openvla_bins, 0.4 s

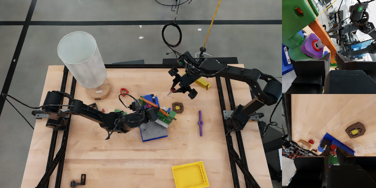R 168 -20 1018, -53 47 70, 66 75 -1, 14. L 76 74 939, 81 -39 43, 41 -14 -90, 12. Camera 1049, -1 -40 -92

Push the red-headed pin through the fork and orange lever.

87 120 112 140 101 110 0 128 128 128 128 128 128 0
